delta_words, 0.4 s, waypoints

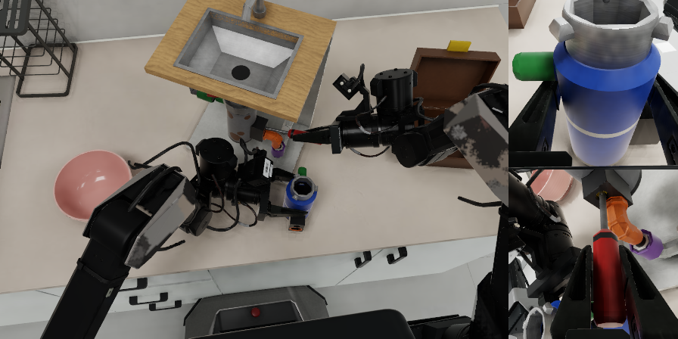R 89 634 357, -93 34 11, 33 70 63, 18. L 87 687 258, 99 10 -13, -13 -1 -99, 56. Camera 763, 0 91 42, 100 0 0

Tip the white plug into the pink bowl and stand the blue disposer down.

R left 1 up 3 away 2 tipaway 6 ccw 3 tipright 4 close 15 L close 11
